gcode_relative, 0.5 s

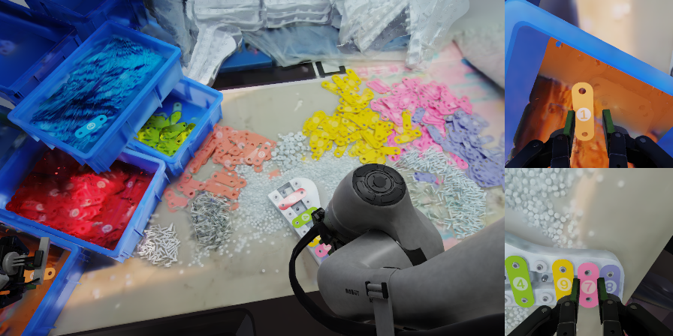R 293 -201 51, -1 -1 -100, -90 -43 2, 25. L 325 456 62, 0 0 -100, -100 2 0, 36. Camera 154 -2 790, 44 -7 -90, -16 -99 0

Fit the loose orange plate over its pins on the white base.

T1 G91 G1 X0.1 Y-0.5 Z0.0 A0.0 B0.0 C0.0 S0.0
T2 G91 G1 X0.2 Y0.5 Z-0.5 A0.0 B0.0 C0.0 S35.9
